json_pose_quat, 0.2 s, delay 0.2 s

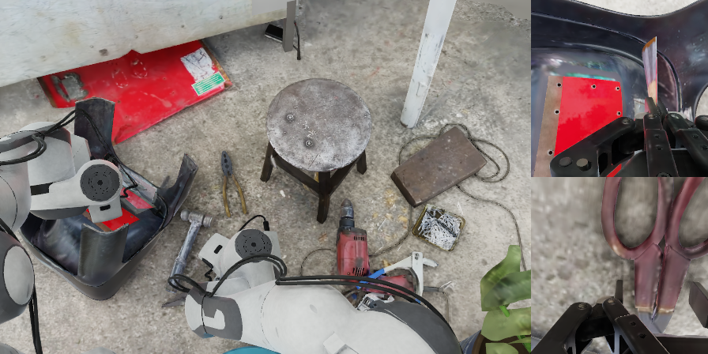R 312 121 16, -7 19 -98, -93 -38 0, 61. L 490 496 107, 34 42 -84, 92 -32 21, 3. Camera 82 -26 1226, 41 9 -91, 22 -97 0
{"right": {"position": [0.312, 0.121, 0.016], "rotation": [0.059, -0.826, 0.554, 0.084], "gripper": 0.061}, "left": {"position": [0.490, 0.496, 0.107], "rotation": [0.070, -0.765, -0.579, -0.272], "gripper": 0.003}}

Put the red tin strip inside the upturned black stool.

{"right": {"position": [0.312, 0.121, 0.017], "rotation": [0.057, -0.823, 0.558, 0.088], "gripper": 0.021}, "left": {"position": [0.488, 0.496, 0.109], "rotation": [0.069, -0.768, -0.576, -0.272], "gripper": 0.024}}
